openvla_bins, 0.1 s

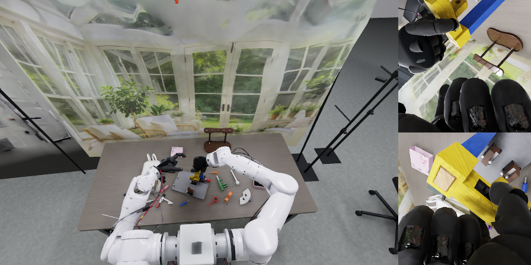R -3 237 1130, 2 66 75, 95 22 -22, 22, tips -16 -132 206, -5 -158 197, -10 -118 108, 4 -116 106, 15 -113 97. L -100 198 1065, 97 23 4, 13 -70 70, 73, tips -47 115 200, -28 198 196, -8 128 111, 4 125 96, 20 119 86. Camera 1268, -1 -65 -76

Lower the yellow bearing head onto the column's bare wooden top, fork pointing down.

128 129 129 128 128 128 0 128 128 128 128 128 128 128 128 128 128 128 128 128 128 128 128 128 128 128 128 128 206 128 128 128 128 128 128 128 128 128 128 128 128 128 128 128
